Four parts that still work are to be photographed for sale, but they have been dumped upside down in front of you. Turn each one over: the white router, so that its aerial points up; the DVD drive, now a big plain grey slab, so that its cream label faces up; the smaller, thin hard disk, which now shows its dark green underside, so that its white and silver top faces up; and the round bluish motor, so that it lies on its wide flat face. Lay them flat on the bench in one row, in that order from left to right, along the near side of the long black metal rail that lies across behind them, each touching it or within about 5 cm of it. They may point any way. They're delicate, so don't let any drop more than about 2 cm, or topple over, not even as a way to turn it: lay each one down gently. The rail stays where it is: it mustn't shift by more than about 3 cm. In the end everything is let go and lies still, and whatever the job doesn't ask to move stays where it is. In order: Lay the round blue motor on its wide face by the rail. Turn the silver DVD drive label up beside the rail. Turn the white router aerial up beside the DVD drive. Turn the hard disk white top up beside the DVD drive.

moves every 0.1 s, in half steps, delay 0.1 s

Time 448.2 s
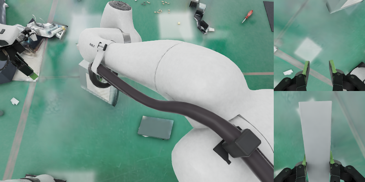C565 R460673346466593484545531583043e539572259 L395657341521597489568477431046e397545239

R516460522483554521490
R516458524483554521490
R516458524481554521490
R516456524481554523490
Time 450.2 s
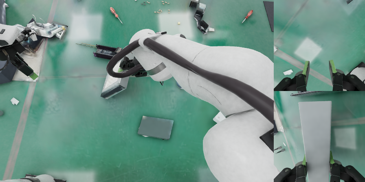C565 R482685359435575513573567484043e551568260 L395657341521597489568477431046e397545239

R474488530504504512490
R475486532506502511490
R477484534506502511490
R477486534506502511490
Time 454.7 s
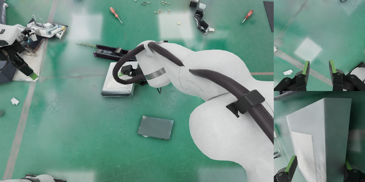C565 R483706362431571515569571483090e550581271 L395657341521597489568477431046e397545239

R501500496
R507494495
R513488492502498498500
R521488491
R529488489
R536488486
R546488485
R554488481
R559488478
R565488473
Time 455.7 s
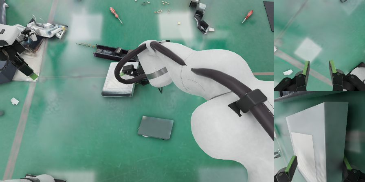C565 R485706363431571516569571484090e551581272 L395657341521597489568477431046e397545239

R568488469
R500500500500500500500
R500500500
hold
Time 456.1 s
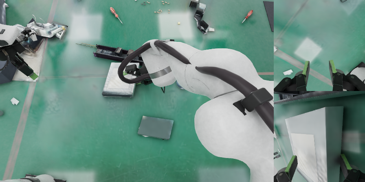C565 R487706364431570516568571484090e553580272 L395657341521597489568477431046e397545239

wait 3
R502494486
R504490475499498496500
R514490473
R524490470
R535490468
R547490466
R555470463
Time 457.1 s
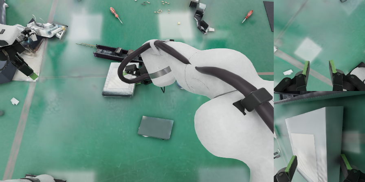C565 R487706364431570516568571484090e553580272 L395657341521597489568477431046e397545239

R561450462
R563432462
R560416460
R565412453493496497500
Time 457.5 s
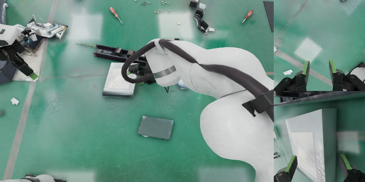C565 R493702363432571518569571484090e556577269 L395657341521597489568477431046e397545239

R574416446489498496500
R587432437485502492500
R594448430482506491500
R599460425480508489500
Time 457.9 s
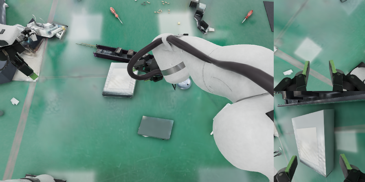C565 R501694361434573517571568482090e558570264 L395657341521597489568477431046e397545239

R601468421478508487500
R601470421478508487500
R599470423476510488500
R599470423476510490500
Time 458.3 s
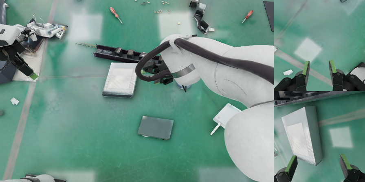C565 R514694356440579514574562474090e561566260 L395657341521597489568477431046e397545239

R599470423478510489500
R599470421478512489500
R597470422478512489500
R595468422476512490500
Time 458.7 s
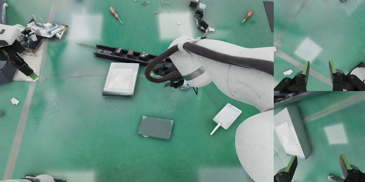C565 R525694352445583511576555466090e562563257 L395657341521597489568477431046e397545239

R593468422476512490500
R593468422476512490500
R593468422478512489500
R593470420478512489500
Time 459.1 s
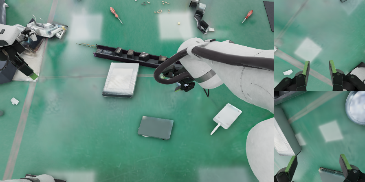C565 R538693346451587506578546457090e565560253 L395657341521597489568477431046e397545239

R593470420478512489500
R591470421478512489500
R591468421476514490500
R589468421476514490500
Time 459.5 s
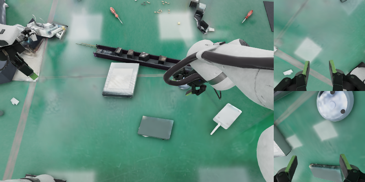C565 R549693341457590502578538451090e567558250 L395657341521597489568477431046e397545239

R589470421478514489500
R587470421478514489500
R586470419478514489500
R584470420478514489500
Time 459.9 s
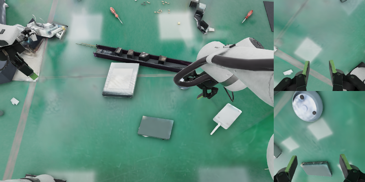C565 R561692336463593496578529444090e569556248 L395657341521597489568477431046e397545239

R584470420478514491500
R584470420478516491500
R584470420478516491500
R582472420478516489500
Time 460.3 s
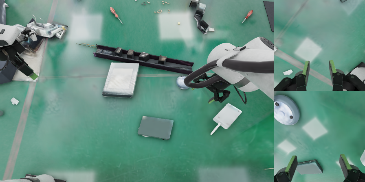C565 R575692330469595490576518438090e571555246 L395657341521597489568477431046e397545239

R580472420478516489500
R579470423478514489500
R579470423478514489500
R579470425478516489500
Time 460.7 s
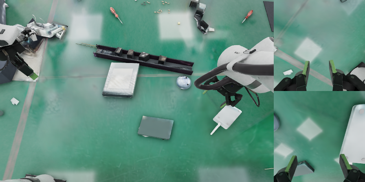C565 R587691324475596484574508433090e573555246 L395657341521597489568477431046e397545239

R578468429478516491500
R557470440483514495500
R552472445483512495500
R546476448483512495500
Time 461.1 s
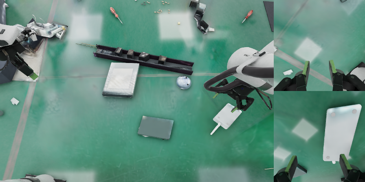C565 R597691319479595479571500429090e575555245 L395657341521597489568477431046e397545239

R544480448483510495500
R537482454485510496500
R528492459488508498500
R521498464489506498500
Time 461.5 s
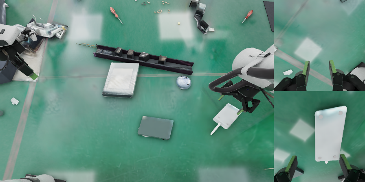C565 R601690317480595477569497428090e576555245 L395657341521597489568477431046e397545239

R515504467490506500500
R515506469492506499500
R516508471492506499500
R516508473494506499500
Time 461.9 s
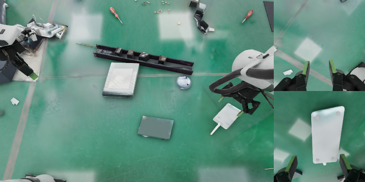C565 R602693315480595475569495428090e576556246 L395657341521597489568477431046e397545239

R517506477496506499500
R515500479496506499500
R513494482498506498500
R513490482498506498500
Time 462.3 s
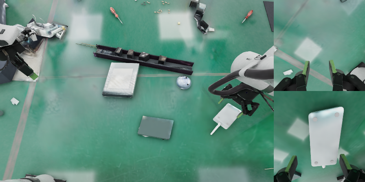C565 R602695314481594473569493428090e576556248 L395657341521597489568477431046e397545239

R511490482498506498500
R511490482498506498500
R511490482
R507490483
R501490484
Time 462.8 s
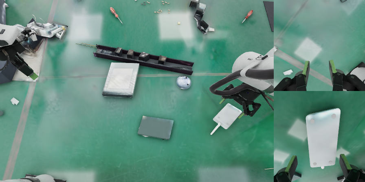C565 R604695314481594473567493426090e576556248 L395657341521597489568477431046e397545239

R496490486
R492490487
R492492491
R493494493
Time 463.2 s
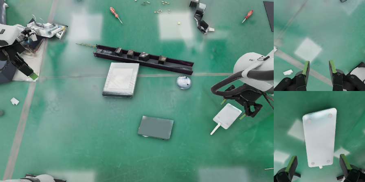C565 R604694313481594473566492426090e577556247 L395657341521597489568477431046e397545239

R493496497
R496500499
hold
hold
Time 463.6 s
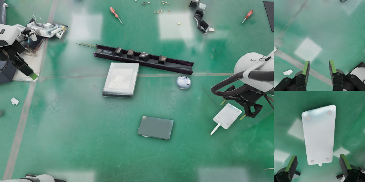C565 R603693312481594473567492426090e577556246 L395657341521597489568477431046e397545239

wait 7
R504514501
R508524501500502502500
R506538497
R503546495
R504540501
R501540504
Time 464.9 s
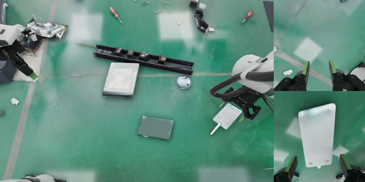C565 R603697310481593470566490426090e576557248 L395657341521597489568477431046e397545239

R499538506507502503500
R499538506507502503500
R499532508507500503500
R501530508509500503500
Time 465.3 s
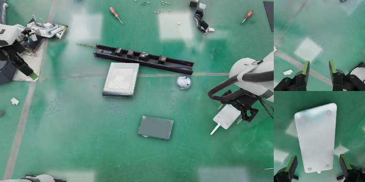C565 R603700309480593470566489425090e576558250 L395657341521597489568477431046e397545239

R501528506509500503500
R501524506509500503500
R501526504509500503500
R500526502509500503500
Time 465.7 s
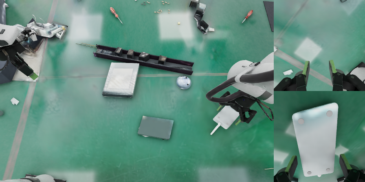C565 R602702308481593470566489425090e576558251 L395657341521597489568477431046e397545239

R501524504509500503500
R501520508509498503500
R504516510509498503500
R504514512509498503500
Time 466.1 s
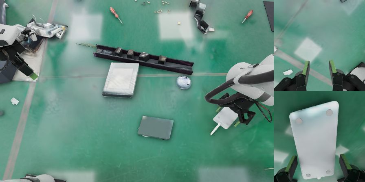C565 R602704307481593470566489425090e576558251 L395657341521597489568477431046e397545239

R504512512509500503500
R504512512509500503500
R503512508507500503500
R503508504
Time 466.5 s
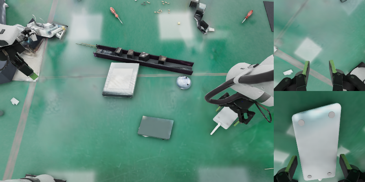C565 R602705308480594472566492425090e577559251 L395657341521597489568477431046e397545239

R502506502
hold
hold
hold
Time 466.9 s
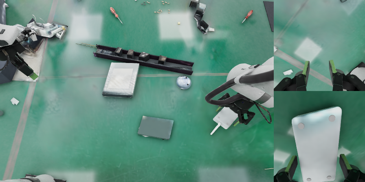C565 R602706309479594473566493425090e577559252 L395657341521597489568477431046e397545239

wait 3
R500498500500500500460
R500498500500500500460
R500498500500500500460
R500498500500500500460
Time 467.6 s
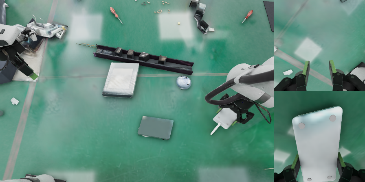C565 R602706309479594473566493425073e577559252 L395657341521597489568477431046e397545239

R500498500500500500460
R500498500500500500460
R500498500500500500460
hold
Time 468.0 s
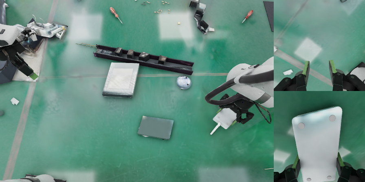C565 R602706309479594473566493425073e577559251 L395657341521597489568477431046e397545239

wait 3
R500476500
R500454500
R485436505505498505490
R468422505508498511490
R446426503513496520490 L526502500494496491540
R423436502517494528490 L553504500489492482540
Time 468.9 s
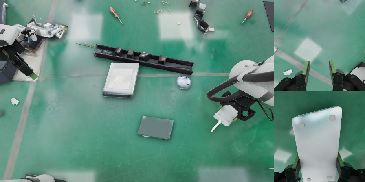C565 R600699312477595478566499425073e577556247 L395657341522597489568477431049e397545240

R409448500520492533490 L575506500484490474540
R407456499522492535490 L587508498479488471532
R409458498522492535490 L589508502477488469522
R411458500524492535490 L590506506477488467512
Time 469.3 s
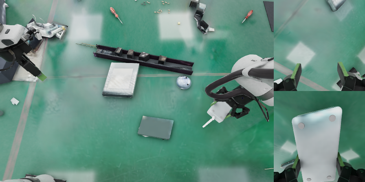C565 R587693314463592488568518428073e576553242 L406658340534593485568464436088e398545242

R411456502524490535490 L588504508477488467500
R411454502524490537490 L588502508477488467500
R412454504524490537490 L591502510477488467500
R412454504524492535490 L591500510477488467500
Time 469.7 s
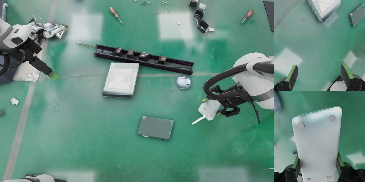C565 R575689317448585497566538435073e576552238 L419659340549585480565449444091e398546247

R412454506524492535490 L593500509476488465500
R410454504524492535490 L593500509476488465500
R412452506526492536490 L593500509476490465500
R412452506526492536490 L593500511477490467500
